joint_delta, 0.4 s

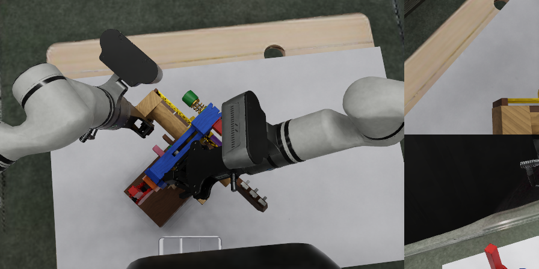R joints 64 71 -173 -102 -1 -15 84, 221 54 303, -9 82 -57, 96 -9 -28, 0. L joints -47 -94 122 91 123 81 -187, 346 104 216, 15 -19 -97, -77 -64 1, 26. Camera 147 14 1018, 19 -2 -98, -11 -99 0

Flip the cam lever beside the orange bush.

R524520502507467518555500 L500500500500500500500474
